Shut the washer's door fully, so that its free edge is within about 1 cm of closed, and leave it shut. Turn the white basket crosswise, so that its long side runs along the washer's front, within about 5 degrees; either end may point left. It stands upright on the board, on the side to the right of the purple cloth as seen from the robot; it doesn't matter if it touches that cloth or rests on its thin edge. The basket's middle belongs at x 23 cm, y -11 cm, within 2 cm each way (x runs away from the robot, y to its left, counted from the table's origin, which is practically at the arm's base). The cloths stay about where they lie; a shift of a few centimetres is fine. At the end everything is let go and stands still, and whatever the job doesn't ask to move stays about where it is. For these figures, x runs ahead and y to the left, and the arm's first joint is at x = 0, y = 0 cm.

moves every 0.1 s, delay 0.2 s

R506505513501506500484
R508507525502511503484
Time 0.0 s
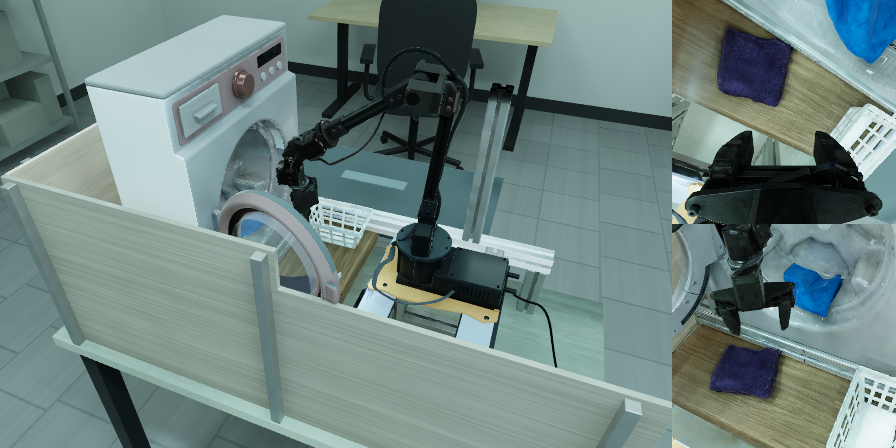C537 R486648447505600508486493599056

R507505519501509502491
R507507519501509501500
R509510525502512502500
R511511527502513502500
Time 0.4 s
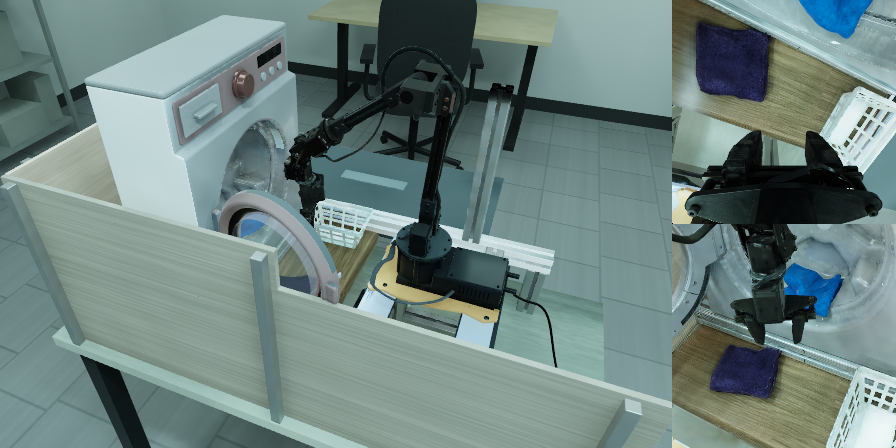C537 R489650454505600508498492600041

R511513527502513502500
R510515527503512502500
R509513523502511501500
R507512517501509501500
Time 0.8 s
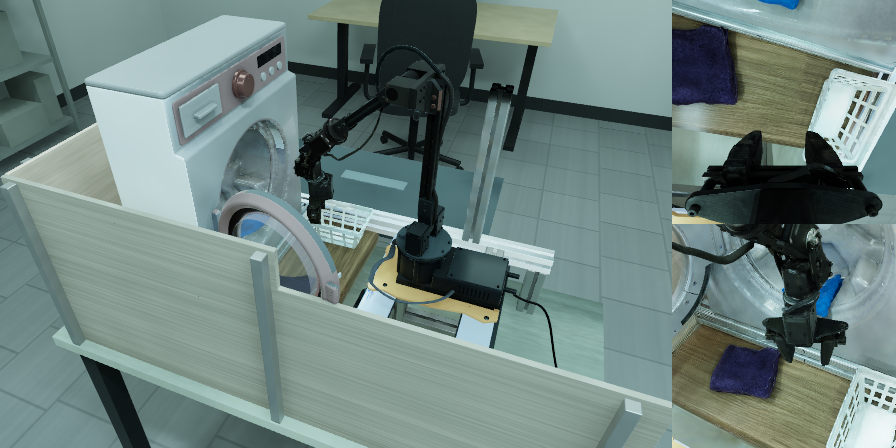C537 R493655464506599510516489598041

R504510514502507502500
R503509512502506502500
R501506509501504502500
R501506507501503501500
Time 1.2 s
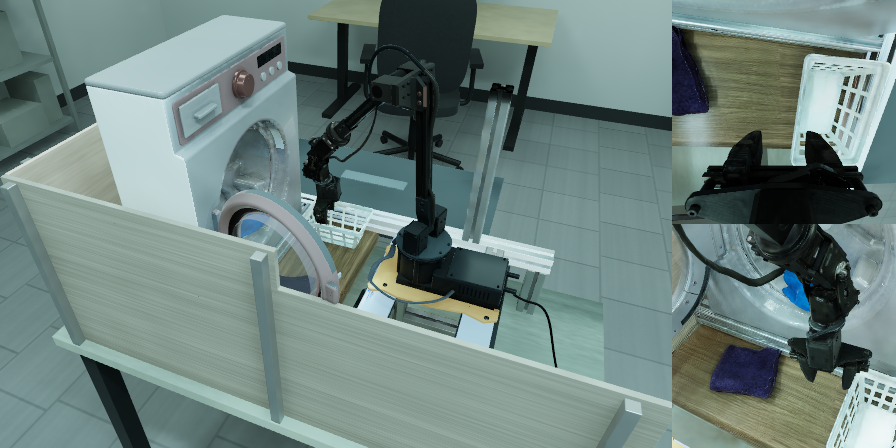C537 R497660471507599511529488595041

R499506505502503502500
R498505505502503502500
R498505505
R499505504501502501500
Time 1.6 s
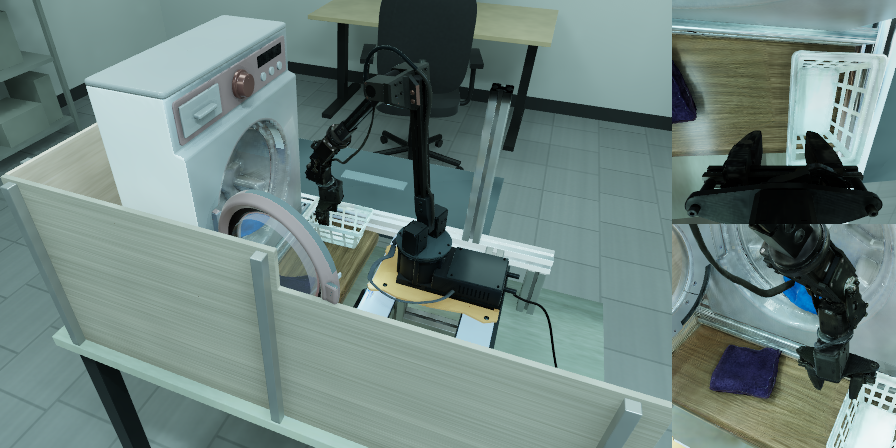C537 R498663473507599511534487593041

R499505504501503502500
R497503504
R497500503
R496499502
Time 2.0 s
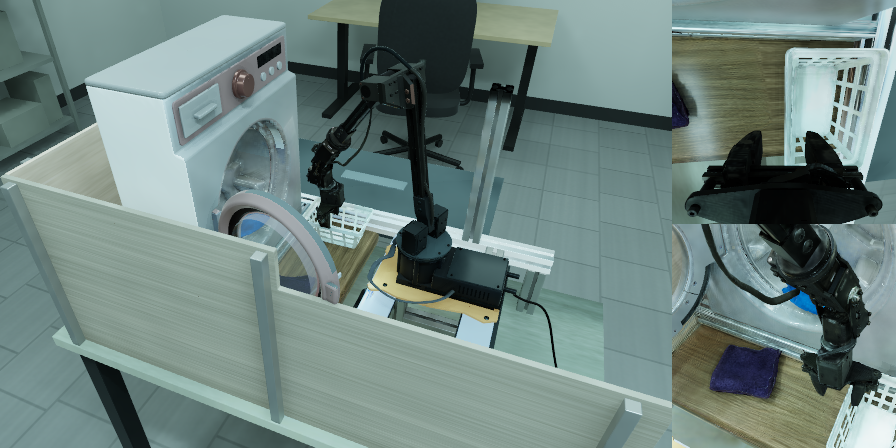C537 R499666474508599511537487592041

R496498501
R496498502
R496498502
R497499501
R498499500
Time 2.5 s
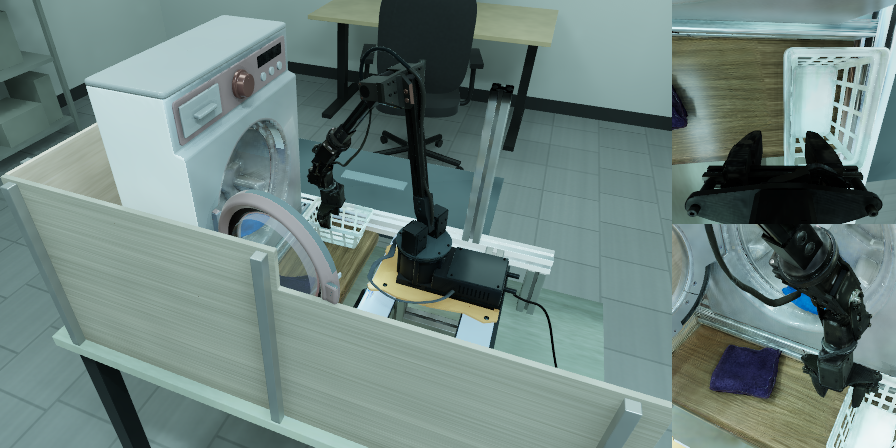C537 R499666474508599511537487592041

hold
hold
R499507502
R500515503
R502520501
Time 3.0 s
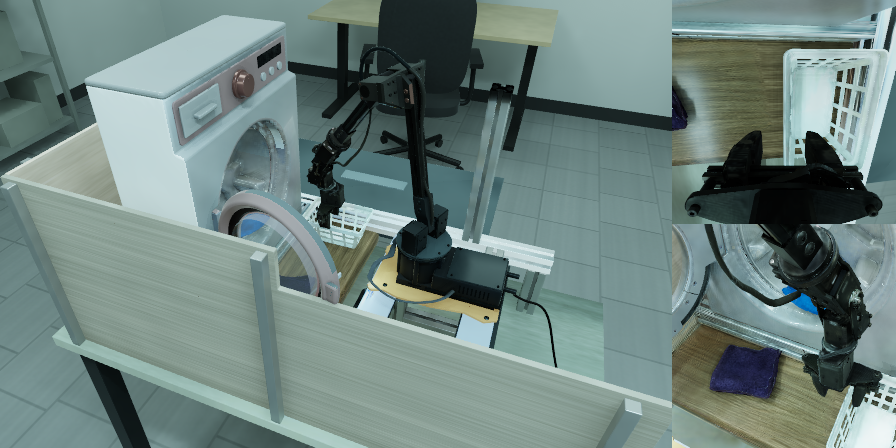C537 R499666475507599512537486592041

R503520502
R503516502
R503513502
R502507501500501499460
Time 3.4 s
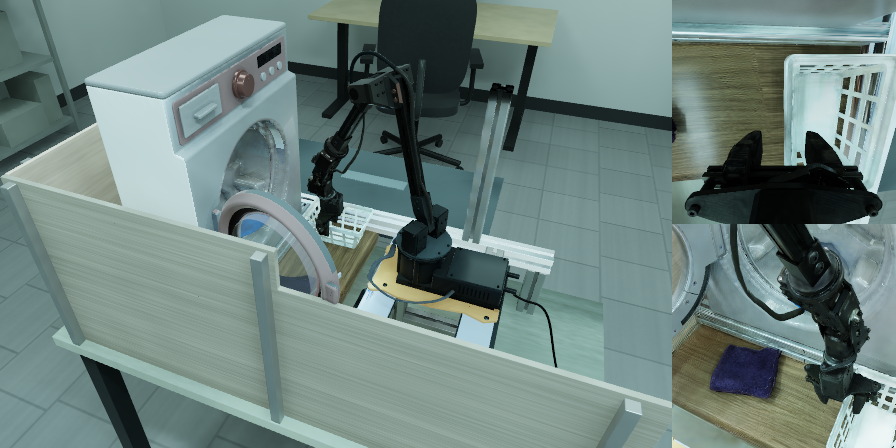C537 R498673476506599512537486592041

R502503500500501499460
R501501499499499499475
R501501499499499499493
R501501500500500500493
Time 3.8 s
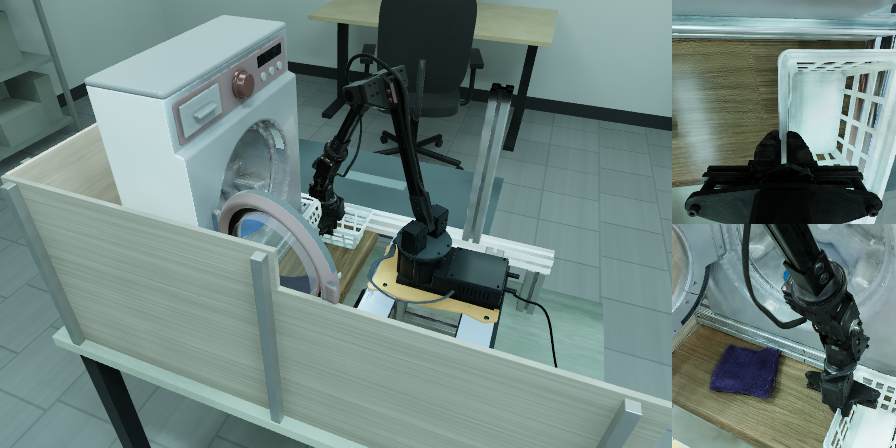C537 R499675476507599512538486591008

R501501500500500499493
R499491494
R499481489
R498484494
R498492498
R500498498
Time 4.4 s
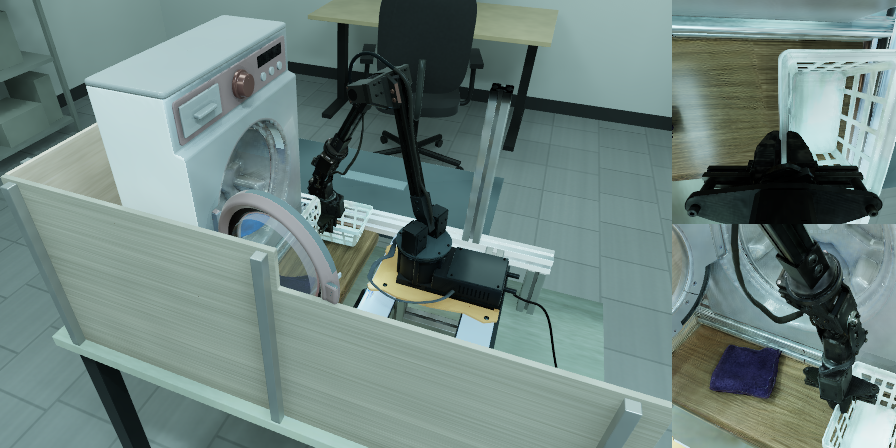C537 R499672475507599513537485592008

R501498498
R501498498
R501498498
R501499499
R500499500
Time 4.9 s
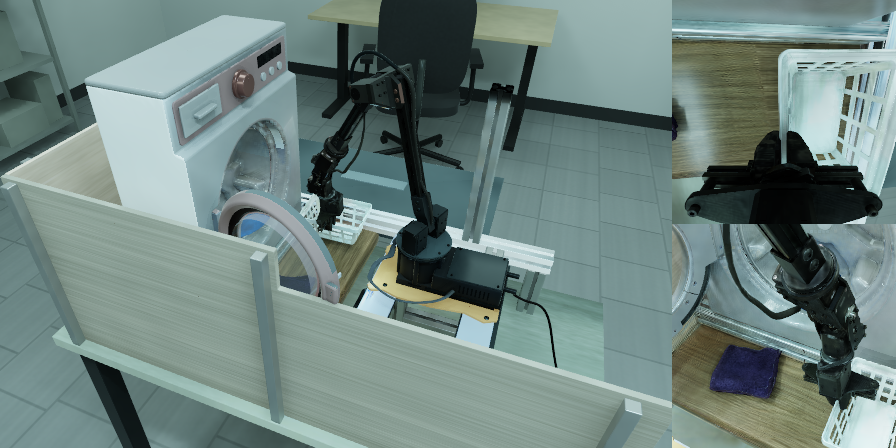C537 R498671475507599513537485592008

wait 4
R502499497500494500493
R504500493500487500493
R504500492500483501493
R504500492500482501493
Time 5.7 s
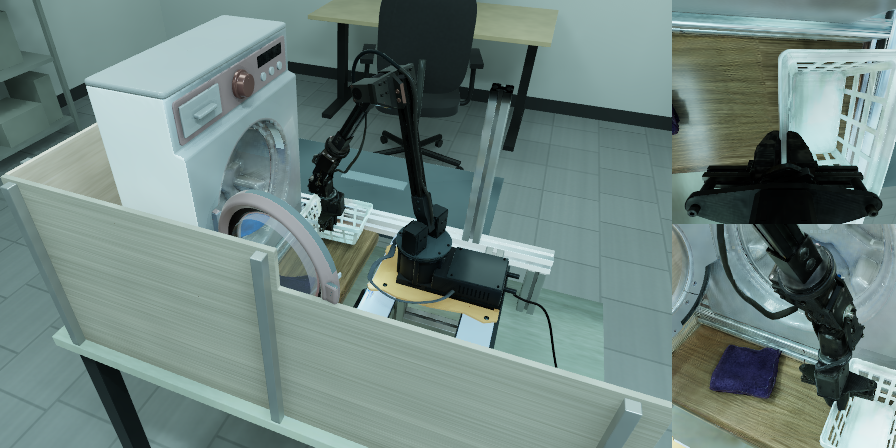C537 R500671474507599513533485593008

R504500494501482501493
R504500495501481502493
R504500495501481502493
R505500496501482501493
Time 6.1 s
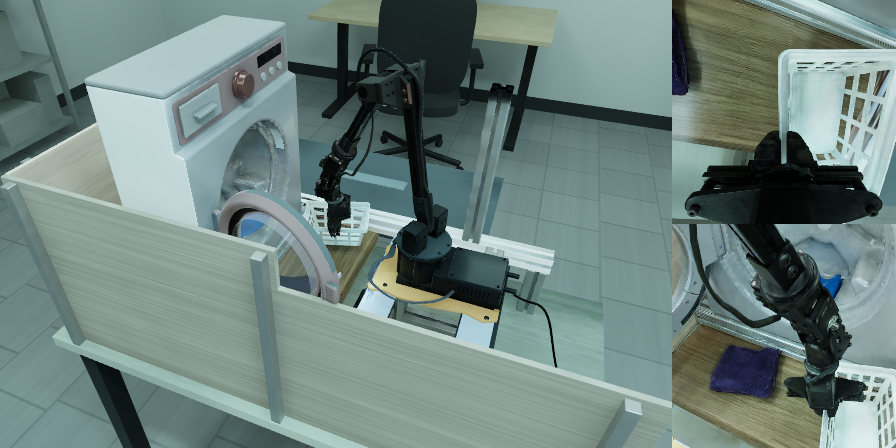C537 R502671470505599513507487599008

R504499497501482501493
R504499498501483501493
R505499500501483501493
R505500500500482501493
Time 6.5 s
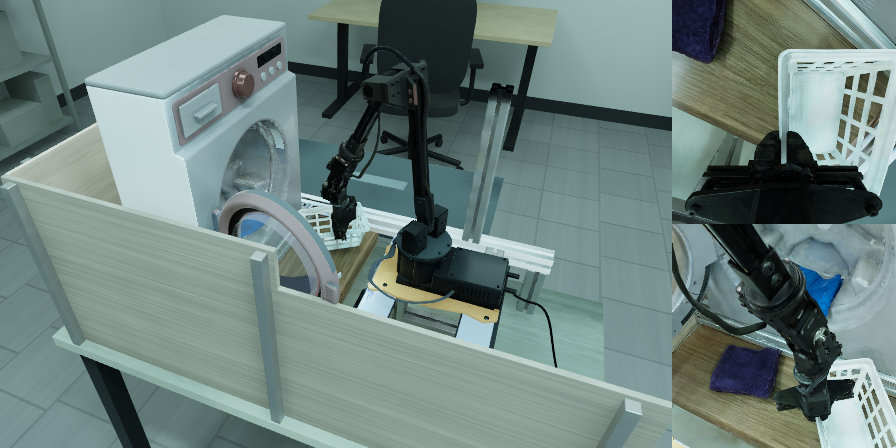C537 R504671467501599512478488597008

R504500501501483502493
R504500502501483502493
R504499503501483501493
R504499504502483501493
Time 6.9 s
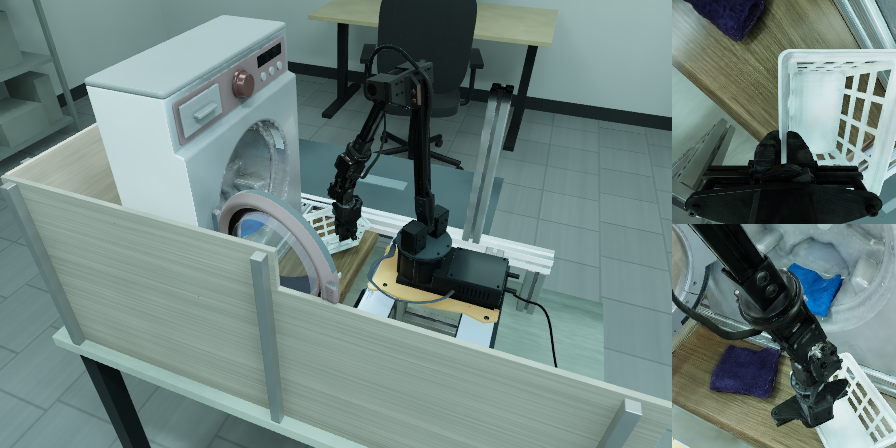C537 R506671466496599510452490587008

R503500505502483502493
R504502505501484501493
R503504506501483501493
R503506507501483501493
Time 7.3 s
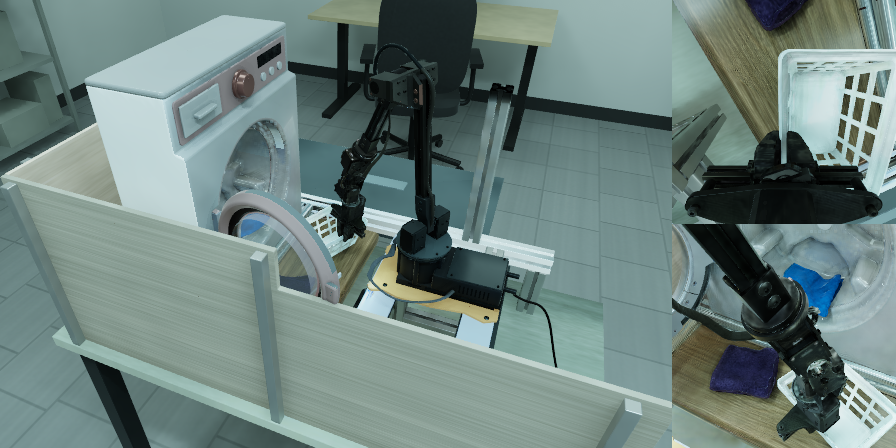C537 R507671466492599508431489571008

R504507507501486500493
R503508508501488499493
R502508507501489499493
R501507507502492500493
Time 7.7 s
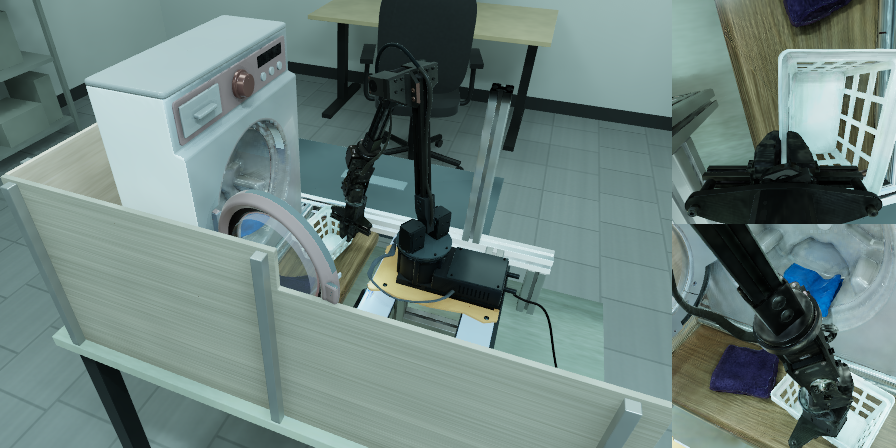C537 R508673467489599504415488552008

R500508508502494500493
R500507507501495500493
R500504506501498500527
R501504504501500500527
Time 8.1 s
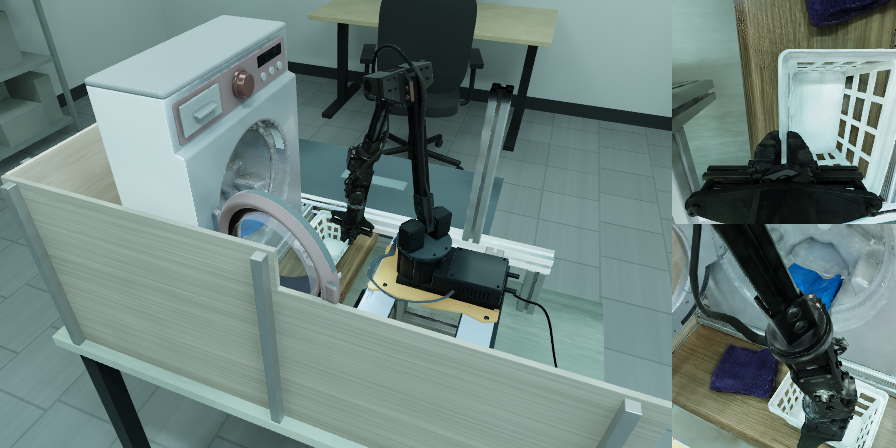C537 R508675467488599503410488541008

R501503504501500500519
R500502505
R501502504
R501502504
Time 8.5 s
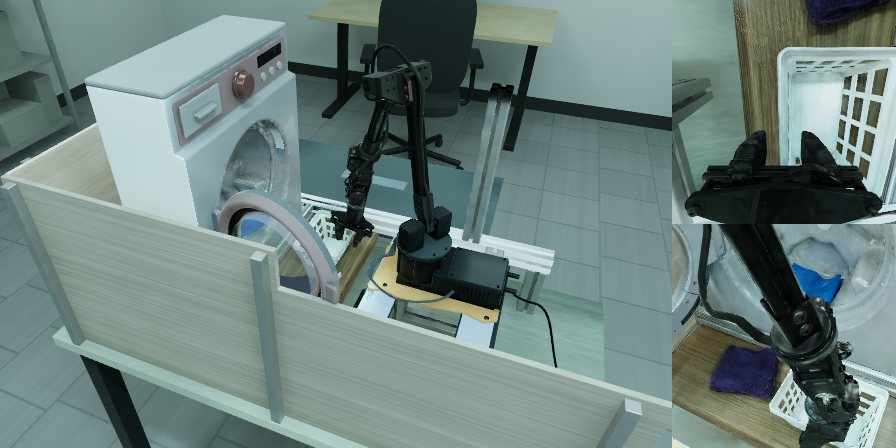C537 R508675468487599503409487540033

R500501503
R500501502
hold
hold
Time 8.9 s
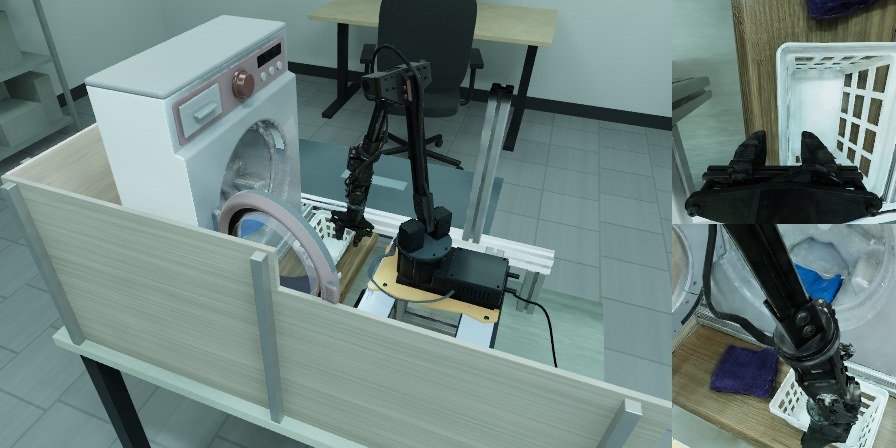C537 R508676469487599503410487541033

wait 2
R499486497
R498473495500499500500
R494460489501490500500
R492453483501483499500
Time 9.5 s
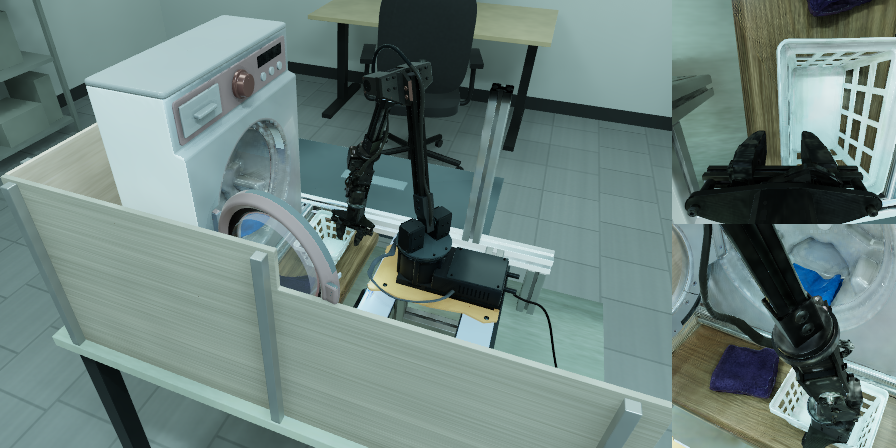C537 R509673469488599504410488542033

R488454476502481499467
R485457473503481499467
R485459469502480499481
R485459469501480500500
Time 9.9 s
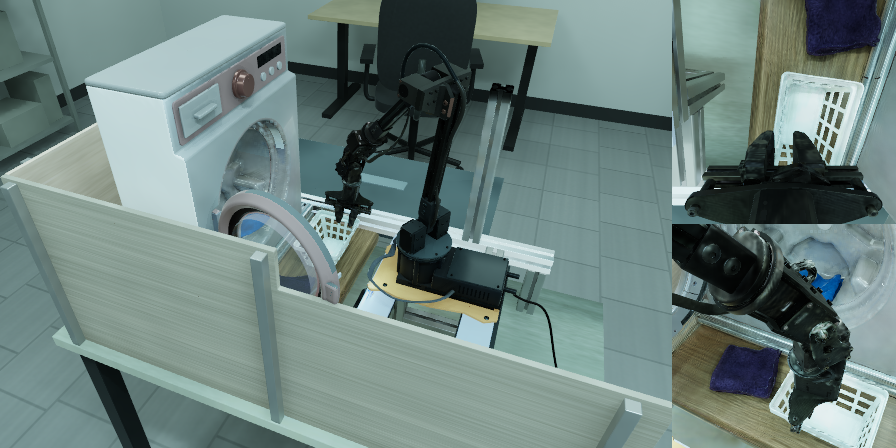C537 R506657462490600502403490522010

R486459469501480500500
R486459469502480499500
R486460468502479499500
R486460468501479499500
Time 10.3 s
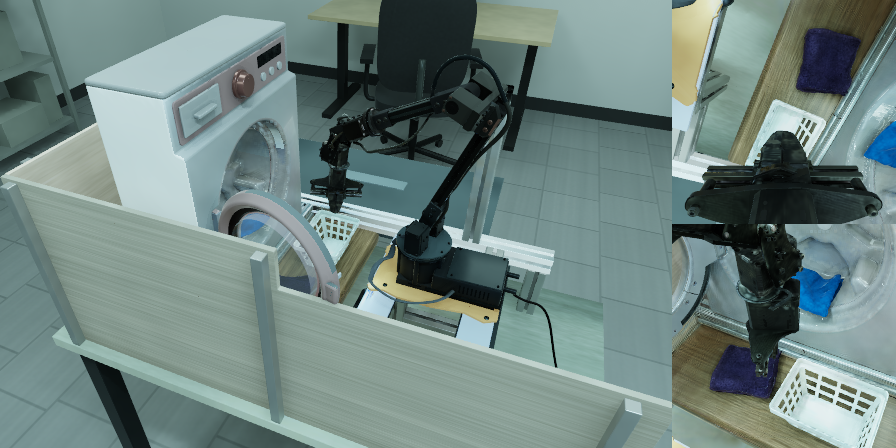C537 R500641450492600501400492494000

R488460468501480499500
R488460468501480499500
R488460468501480499500
R488460468502480498500
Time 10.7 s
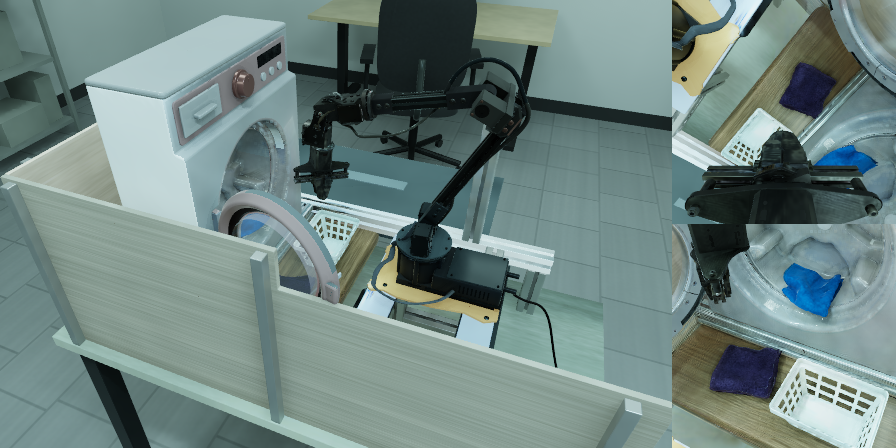C537 R493625438494600500406495466000

R489462468502480497500
R488463467501480497500
R486467466501480497500
R484470464501480497500
